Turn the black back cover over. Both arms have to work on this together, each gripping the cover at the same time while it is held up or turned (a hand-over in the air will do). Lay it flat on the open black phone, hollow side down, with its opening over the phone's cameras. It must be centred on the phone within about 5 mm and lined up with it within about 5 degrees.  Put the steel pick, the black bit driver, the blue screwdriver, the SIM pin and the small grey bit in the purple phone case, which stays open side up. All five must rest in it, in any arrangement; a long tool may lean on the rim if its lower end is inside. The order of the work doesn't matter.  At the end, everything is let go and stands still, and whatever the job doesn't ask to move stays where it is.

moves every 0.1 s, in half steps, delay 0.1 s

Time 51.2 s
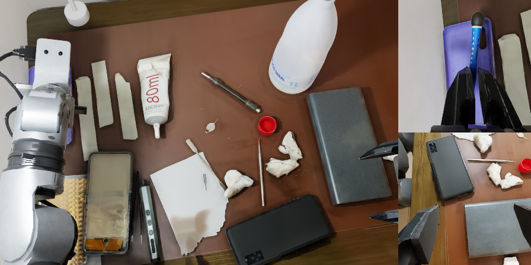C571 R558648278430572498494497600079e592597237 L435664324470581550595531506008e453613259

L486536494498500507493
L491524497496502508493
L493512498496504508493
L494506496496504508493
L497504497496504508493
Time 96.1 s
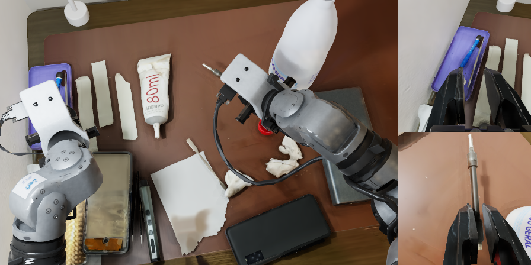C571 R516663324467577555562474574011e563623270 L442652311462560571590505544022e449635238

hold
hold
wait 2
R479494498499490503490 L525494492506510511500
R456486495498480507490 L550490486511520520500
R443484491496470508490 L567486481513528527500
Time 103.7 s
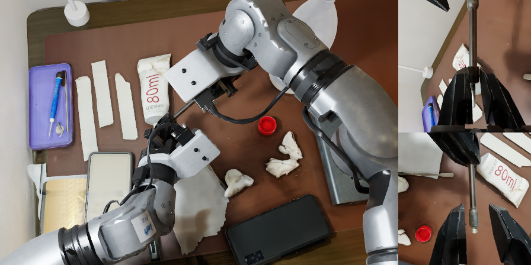C571 R499645314464593490440485578025e544600282 L487655309511541590558571461011e446626246

R507498481486530530500 L425502522475462500490
R502496480486530530500 L420504519473462500490
R508492485488532529500 L414504515472460498490
R511490488490532528500 L414504513474460498490
R504488492494522521500 L444506508483472499490
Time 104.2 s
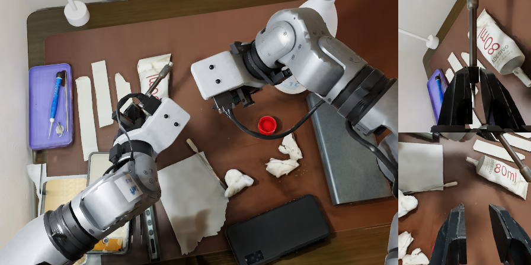C571 R503645311446584493463484591025e558603279 L472654314488556582568565466011e447624248

R506486492496522520500 L442506504483472499490
R517486493494528521500 L434506504480470498490
R517490495495522516500 L442504504485474499490
R515486493495524516500 L441508500485472499490
R523488495495530518500 L432512499482468497490e496470514
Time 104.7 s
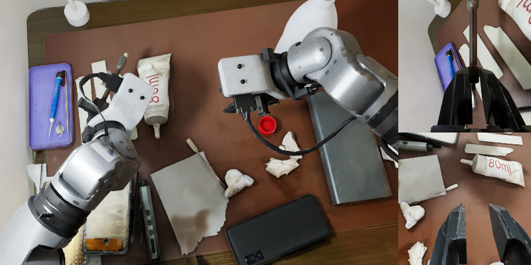C571 R507644310436576501483485597025e568604275 L458654315471565571575561475011e447621251

R522490495496524514500 L446508501487474498490e495470512
R520486491497524516500 L440516496487470498490
R529488491495530516500 L432524492486466496490
R527492491495526512500 L442516496489472499490
R523490486494526513500 L444518497492470496490
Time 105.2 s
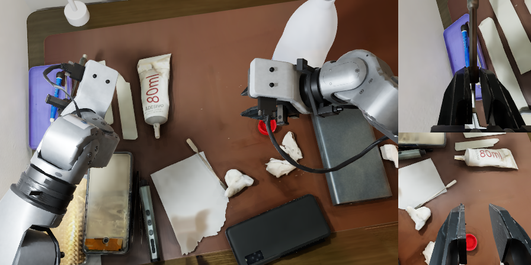C571 R515644308430571512506489599025e576605268 L444657315458572556581558487011e447617253

R534496481492532513500 L434520498495464497490
R529496485493526511500 L447514498496472499490
R524496476492524509500 L447518498497472499490
R536504468488530508500 L445526499501468496490
R531506473489524506500 L451538499501472497490
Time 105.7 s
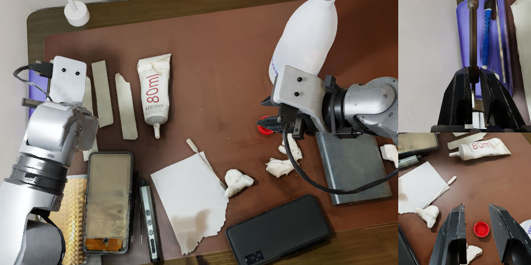C571 R522645304430568522528497596025e583603261 L433661315450575543584554503011e449616256

R503492489498510507500 L464544499500482500490
R492488502 L481538500499494504490
R498496501 L487532498497498505490
L489518499
L491508499
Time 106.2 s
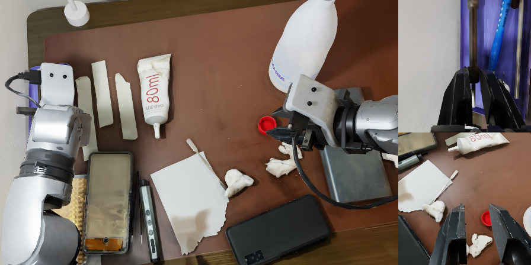C571 R524645302431567525535501594025e586601257 L429669315448576538585552513011e453617258

L493502498
L496500499
L496500499499500504514
L496500499499500504509
L496498499499500504505
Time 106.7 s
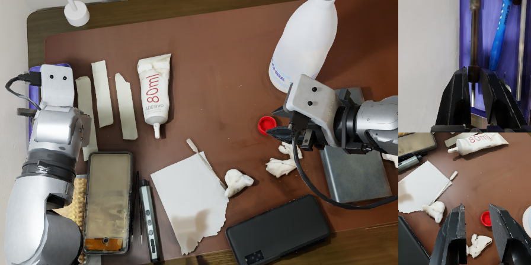C571 R524645302430567526535500594025e586601257 L428670315447576537584552513017e454618258

hold
hold
hold
L500492500
L500484500
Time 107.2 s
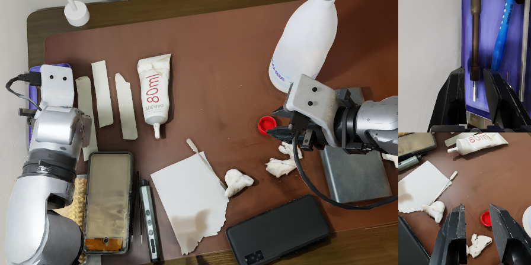C571 R524645302430567526535500594025e586601257 L428670314446575537583554513020e454617258

L505462503
L507444502
L515440501
L521450500
L521458500
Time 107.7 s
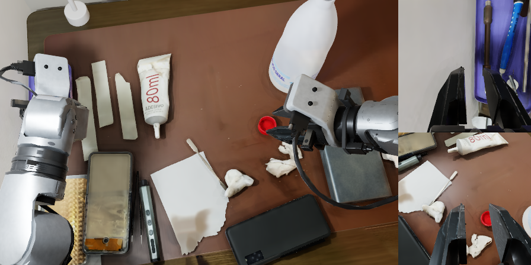C571 R524645302430567526535500594025e586601257 L428660315444574537582556513020e452614258

L516468499
L515474500
L515478500e491484499
L515480501e492484501
L517486501
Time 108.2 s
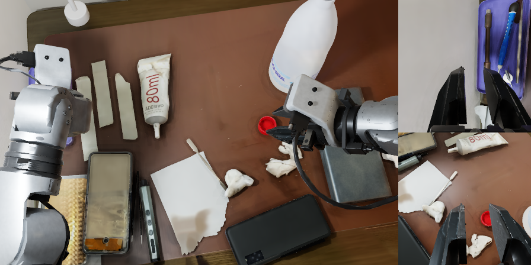C571 R524645302430567526535500594025e586601257 L431654314444574537582556513020e451612258

L516490499
L516486499
L517484501
L513490502
L512496505503502495500
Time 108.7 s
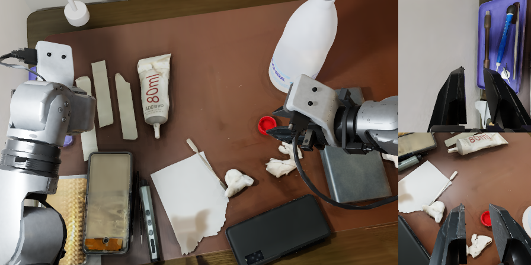C571 R524645302430567526535500594025e586601257 L432651314443574536582556513020e451611259

L510498505503502495500
L509498503
L509498503
L509498503
L504500501
hold
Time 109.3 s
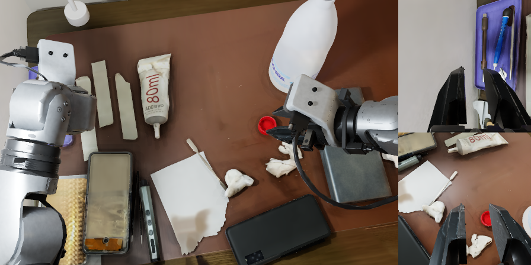C571 R524645302430567526535500594025e586601257 L433651314445575537583555513020e451611259

hold
hold
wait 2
L506504500501500496500e499502498
L529510505506504486500e499514496
L557516509512504473500e499528490
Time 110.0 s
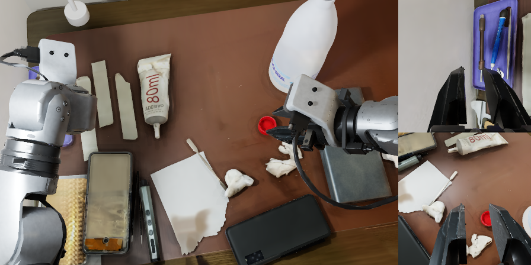C571 R524645302430567526535500594025e586601257 L435651314447576538584553513020e451612258

L581512510521504462500e500540485
L592502511526502452500e500548479
L583486505532496448500e498550475
L563472501532490450500e500548473
L543466497530486455500e500542473
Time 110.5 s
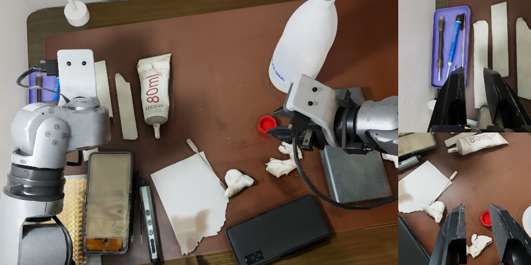C571 R524645302430567526535500594025e586601257 L450654314470582549595523519020e450620254

L526466496524486463500e502534479
L515476495517490474500e501522485
L510486497510496486500e501512491
L508494499504500494500
L509498501
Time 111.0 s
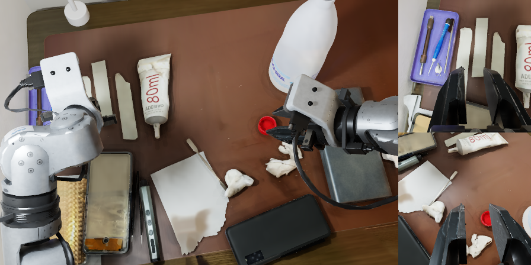C571 R524645302430567526535500594025e586601257 L453649313482579558596501529020e450627250

L508500499
L506500500
L507500502
L504502501
hold
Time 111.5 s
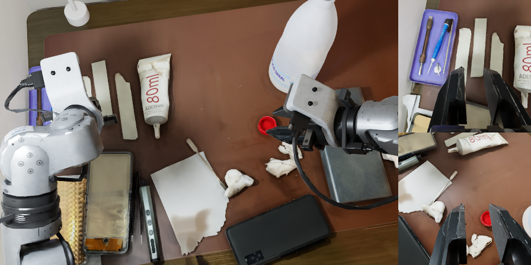C571 R524645302430567526535500594025e586601257 L454649313482579559596500529020e450627250

hold
hold
hold
hold
hold
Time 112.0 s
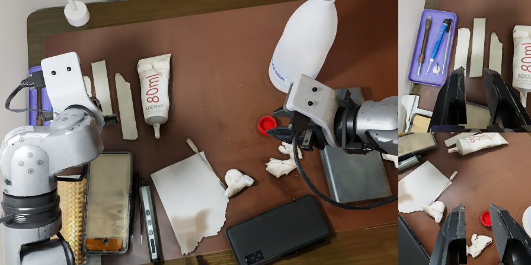C571 R524645302430567526535500594025e586601257 L454649313483579559596500528020e450627250

hold
hold
hold
hold
hold
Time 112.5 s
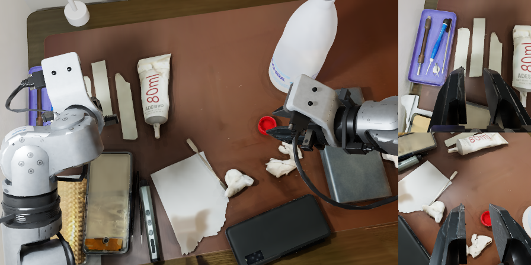C571 R524645302430567526535500594025e586601257 L454649313483579559596500528020e450627250

hold
hold
hold
hold
hold
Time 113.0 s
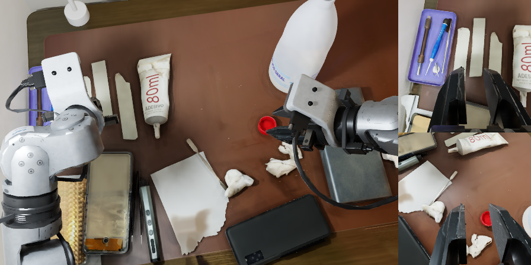C571 R524645302430567526535500594025e586601257 L454649313483579559596500528020e450627250

done
